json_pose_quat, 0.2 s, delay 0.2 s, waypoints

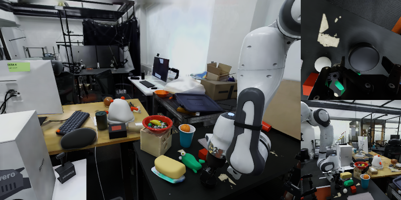R 453 65 24, 13 0 -99, -5 100 -1, 88. Camera 239 595 597, 72 -60 -35, -64 -77 0
{"arm": {"position": [0.453, 0.065, 0.024], "rotation": [0.063, -0.024, 0.998, -0.004], "gripper": 0.088}}

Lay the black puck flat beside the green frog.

{"arm": {"position": [0.450, 0.068, 0.026], "rotation": [0.067, -0.018, 0.998, -0.001], "gripper": 0.089}}
